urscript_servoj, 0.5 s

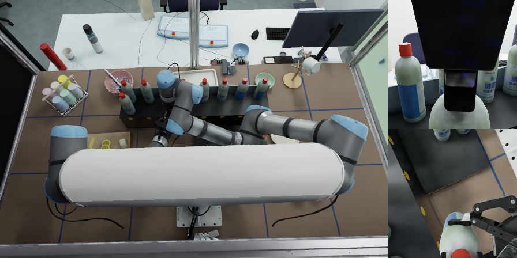R joints 32 -10 88 -128 111 181, 414 125 382, 0 1 -100, -90 43 0, 38. L joints -9 -106 -120 -135 -36 -41, 419 123 312, 88 -33 -35, -36 -93 0, 58. Camera -149 16 1496, 39 0 -92, -3 -100 -1
servoj([0.5556, -0.1753, 1.5287, -2.2269, 1.9331, 3.1665]) # right
rq_move(144) # right
servoj([-0.1599, -1.8427, -2.0973, -2.3503, -0.6336, -0.7218]) # left
rq_move(88) # left

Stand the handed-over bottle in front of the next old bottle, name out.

rq_move(87) # right
rq_move(203) # left
